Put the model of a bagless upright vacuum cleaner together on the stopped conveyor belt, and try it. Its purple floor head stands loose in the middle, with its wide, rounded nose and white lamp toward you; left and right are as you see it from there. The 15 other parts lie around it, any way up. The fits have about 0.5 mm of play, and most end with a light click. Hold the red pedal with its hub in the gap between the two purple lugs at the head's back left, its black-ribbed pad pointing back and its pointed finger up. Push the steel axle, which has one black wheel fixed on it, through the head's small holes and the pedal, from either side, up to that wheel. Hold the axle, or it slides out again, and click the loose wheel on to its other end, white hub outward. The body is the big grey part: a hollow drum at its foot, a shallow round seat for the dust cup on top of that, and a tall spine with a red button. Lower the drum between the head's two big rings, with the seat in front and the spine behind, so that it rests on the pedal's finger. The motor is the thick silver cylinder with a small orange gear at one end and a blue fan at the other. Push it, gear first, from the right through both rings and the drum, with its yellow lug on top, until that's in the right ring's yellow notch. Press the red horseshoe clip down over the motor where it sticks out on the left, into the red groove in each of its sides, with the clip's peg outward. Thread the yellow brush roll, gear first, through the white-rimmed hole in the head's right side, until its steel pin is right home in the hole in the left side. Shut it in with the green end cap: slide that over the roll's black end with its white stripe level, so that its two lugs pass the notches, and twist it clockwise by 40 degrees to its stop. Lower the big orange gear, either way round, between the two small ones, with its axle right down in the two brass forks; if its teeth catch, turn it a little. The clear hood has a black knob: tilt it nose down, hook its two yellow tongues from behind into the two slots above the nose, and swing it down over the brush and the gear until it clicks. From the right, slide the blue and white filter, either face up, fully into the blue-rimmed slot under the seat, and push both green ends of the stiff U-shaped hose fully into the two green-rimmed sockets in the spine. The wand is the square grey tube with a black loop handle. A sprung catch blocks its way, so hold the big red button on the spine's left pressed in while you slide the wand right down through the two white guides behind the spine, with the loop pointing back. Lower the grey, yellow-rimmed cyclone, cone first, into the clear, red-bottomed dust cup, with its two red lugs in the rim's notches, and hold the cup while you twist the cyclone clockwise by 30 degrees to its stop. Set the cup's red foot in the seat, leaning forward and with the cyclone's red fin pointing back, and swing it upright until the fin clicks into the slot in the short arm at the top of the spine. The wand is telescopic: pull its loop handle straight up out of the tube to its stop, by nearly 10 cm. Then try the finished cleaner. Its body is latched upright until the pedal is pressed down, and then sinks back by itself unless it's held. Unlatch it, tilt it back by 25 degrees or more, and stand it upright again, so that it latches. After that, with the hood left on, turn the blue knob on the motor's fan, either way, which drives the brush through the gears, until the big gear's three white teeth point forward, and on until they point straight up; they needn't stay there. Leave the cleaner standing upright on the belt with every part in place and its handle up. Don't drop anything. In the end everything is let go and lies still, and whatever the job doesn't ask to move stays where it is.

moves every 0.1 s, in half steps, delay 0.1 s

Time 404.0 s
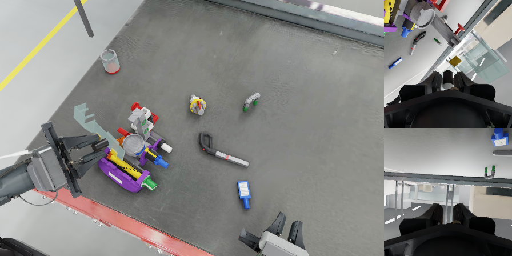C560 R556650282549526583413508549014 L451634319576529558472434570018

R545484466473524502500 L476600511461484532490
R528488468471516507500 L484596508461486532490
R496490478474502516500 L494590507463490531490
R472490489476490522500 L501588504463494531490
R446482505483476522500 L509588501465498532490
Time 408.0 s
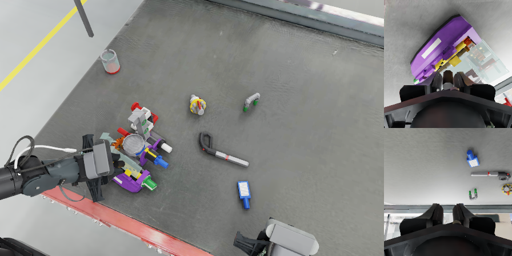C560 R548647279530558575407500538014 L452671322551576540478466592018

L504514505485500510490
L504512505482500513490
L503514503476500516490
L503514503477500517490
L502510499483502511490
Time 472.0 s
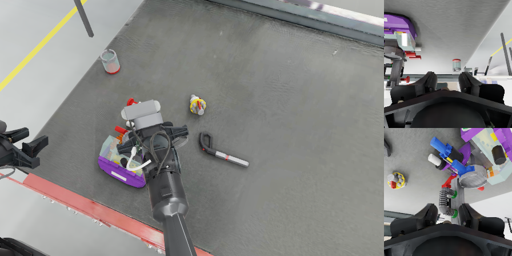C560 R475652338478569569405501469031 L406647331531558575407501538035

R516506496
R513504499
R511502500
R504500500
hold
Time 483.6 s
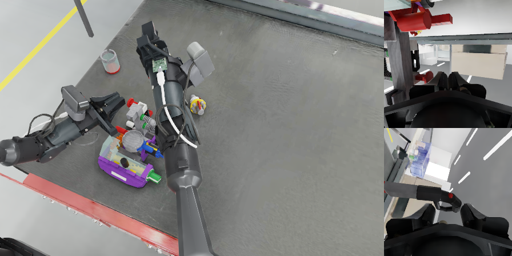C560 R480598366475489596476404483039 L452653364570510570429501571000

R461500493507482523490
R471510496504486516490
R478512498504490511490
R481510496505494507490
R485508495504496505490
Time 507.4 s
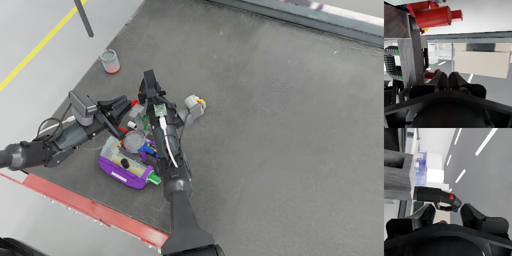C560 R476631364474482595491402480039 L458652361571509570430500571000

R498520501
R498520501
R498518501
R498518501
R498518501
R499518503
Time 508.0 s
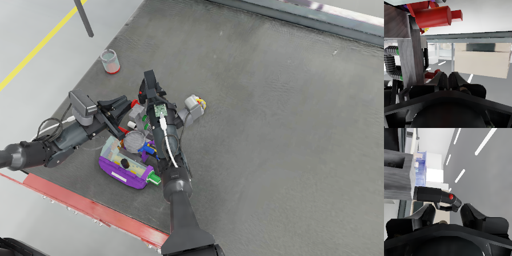C560 R476631364474482595492403479039 L458652361571509570430500571000

R499516503495500498490
R498516501495500498490 L491500505
R498518501495500498490 L484500508
R499516503 L481500512
R498516501 L484500508
R498514501 L482498509
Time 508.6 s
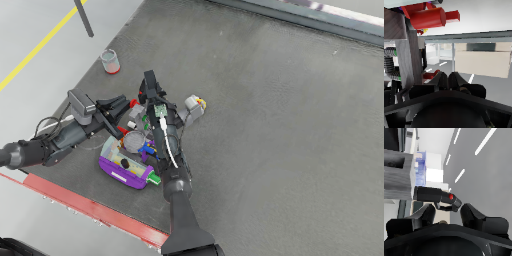C560 R476631364474482595492403479039 L457652361572509569431498572000

R498514501 L477498513
R498514501 L473498514
R499514503 L473498514
R499514503 L479498512
R498514501 L484498508
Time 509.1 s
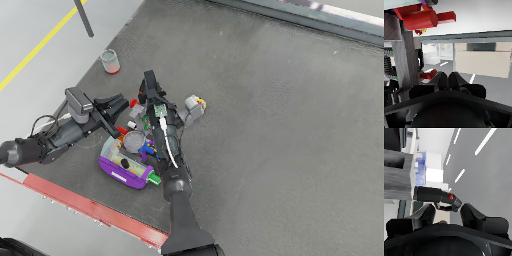C560 R476631364474482595492403479039 L455652363572509569431498572000

R498514501 L488498507
R498514501 L488498507
R499514503 L488498507
R498514501 L488498507
R498514501 L491498505
R498514501 L493498503
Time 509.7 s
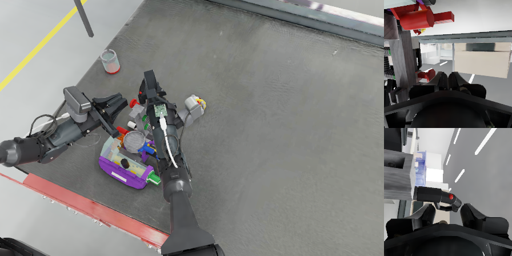C560 R476631364474482595492403479039 L454652363572509569431499572000

R499514503 L496498501
R499514503
R498514501
R498514501
R499514503
R499514503
R498514501
R500500500500500500514
R503486497503500501507
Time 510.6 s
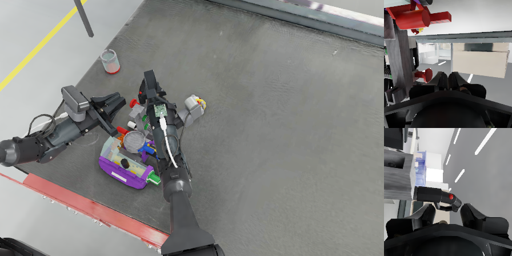C560 R476631364474482595492403479039 L453652364571508570430500571000

R505474496507500502505
R506456493510500505500
R506458493510500505500
R504460494510500503500
R512458487510500503500
R518454480510500503500
R519454478508500503500
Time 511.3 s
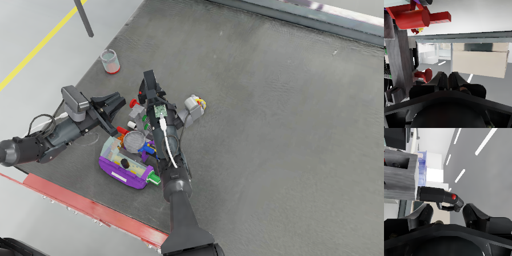C560 R477632363475482595491403479046 L453652364571508570430500571000

R518452480508500505500
R519454482508500503500
R521456481508498503500
R523456481506498504500
R523446481508498505500
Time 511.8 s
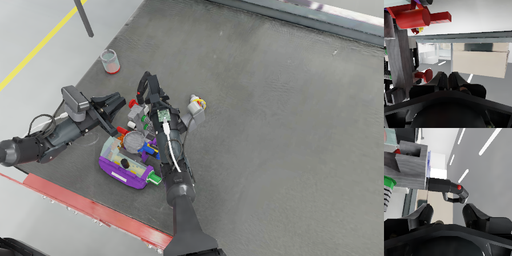C560 R479636361474487596490402484046 L453652364571508570430500571000

R519436482510500505500
R514432486515500505500
R510432488515500505500
R508434488515498507500
R509434490515500507500
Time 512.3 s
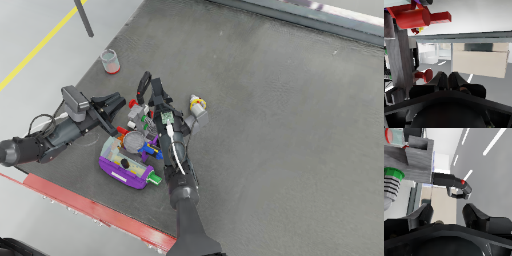C560 R480636360474489596490402486046 L453652363571508570430500571000

R509432490515500507500
R507442491515500505500
R504458494512500504500
R502474499507500502500
R500486500
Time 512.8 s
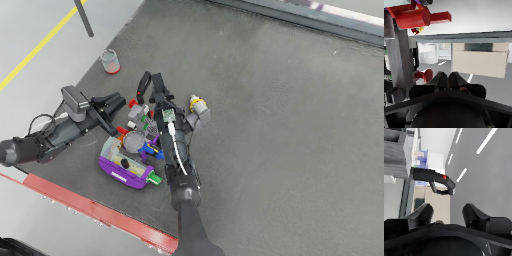C560 R481629359475483595492402481046 L453652363571508570430500571000

R498494501
R498498501
hold
hold
hold
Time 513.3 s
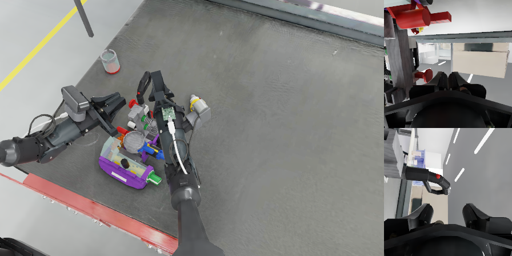C560 R481627359475482595492403479046 L453652363571508570430500571000

hold
R505504496500500494500 L489500493
R509504490499500487500 L477498485499498503500
R516508485500502478500 L456492487498492507500
R519516482499504470500 L443488492498484511500
R520526484499504468500 L425486501492476518500
R520530486496504467500 L415488507489470521500
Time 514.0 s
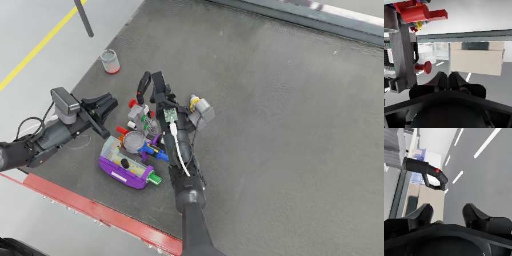C560 R484626357473482595479405476046 L446648361566511574426497567000

R514526492496504478500 L434498508489476515500
R514528492496504478500 L434504501484476515500
R516532492495504476500 L425508494480474516500
R516532492495504476500 L433510493482478515500
R519536493495504474500 L430512484480478516500
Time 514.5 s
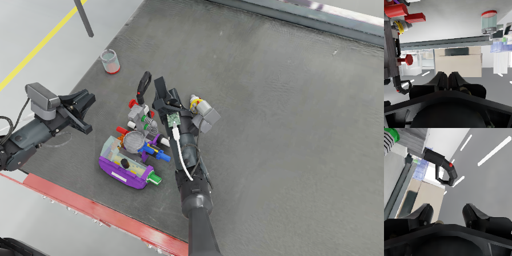C560 R486628355471487595463410476046 L432643359552521583416494554000

R519538495496504472500 L426516475476478516500
R519538495495504474500 L429518471476480516500
R519540495495504474500 L432522462473482514500
R520542497494504472500 L435528452471484513500
R520542497494502472500 L438532449470484511500
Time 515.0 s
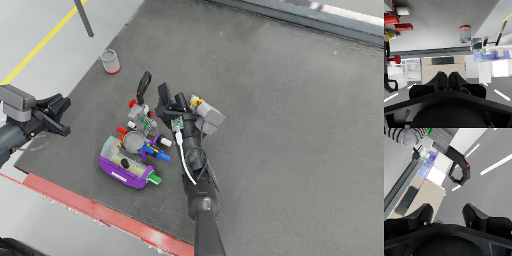C560 R489632354470492595447418476046 L418641352539534586410494543000

R521544499494502472500 L444538442468488510500
R521548499493502471500 L450542436465490509500
R522548500494504472500 L455544433465494509500
R525558503494504466500 L463546431465498509500
R530568506492504462500 L470548428465500509500
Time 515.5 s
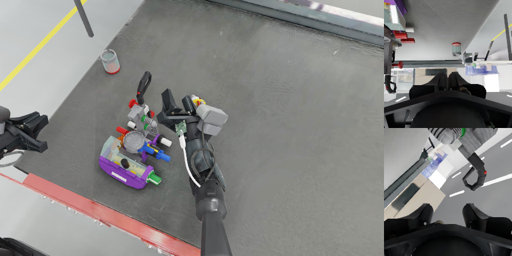C560 R492635354468497595433430475046 L409641339533546582407499538000

R534582511491502459500 L482546451472500506500
R535592514489502455500 L490542478479500508500
R536598516487500456500 L495538498484500508500
R538594520489500455500 L497536503486500508500
R539592524490500457500 L497534503486500508500
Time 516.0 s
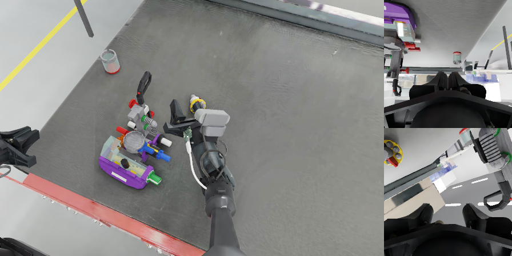C560 R498649355467510594414457474046 L407643331533553578407502538000

R542592525493500458500 L498534505488500507500
R542594525491498460500 L498530505488500507500
R543596524490498461500 L498522505491500505500
R543594522491498465500 L499512503
R540588521491500469500
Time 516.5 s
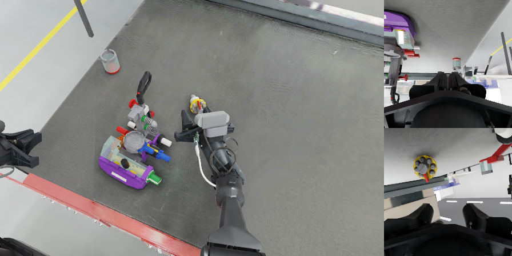C560 R504662359467521592406481470046 L406646331532558575407501538000

R534574517491500478500
R527562520492502484500
R520550520494502489500
R519544521495504493500
R517540517494504496500
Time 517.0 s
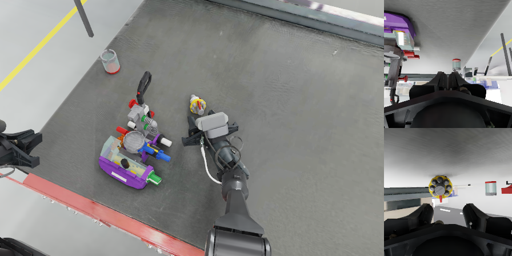C560 R508674363467528590406497466046 L406647331531558575407501538000

R516534513493506498500
R513526512494506500500
R509522514494506502500
R506520517494506502500
R505520518494508502500
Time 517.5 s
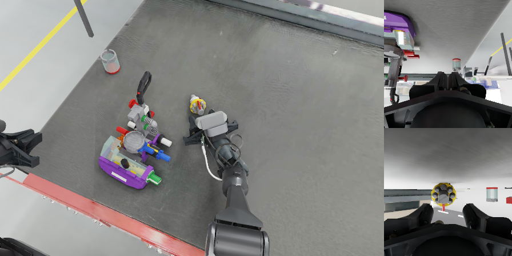C560 R508677366467529590406500465046 L406647331531558575407501538000

R505520513495508504500
R505518507493508505500
R506514504494506507500
R508510503496508506500
R507510502496508506500
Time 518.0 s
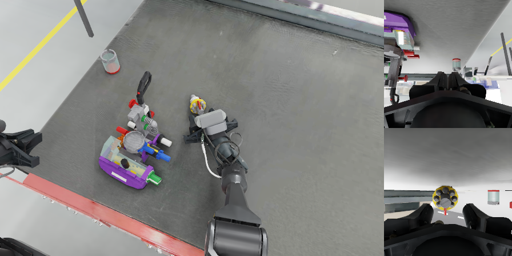C560 R508678367467530590406501465046 L406647331531558575407501538000

R507510502496508506500
R506510500496506506500
R504510499495504504500
R502506499
R499504498
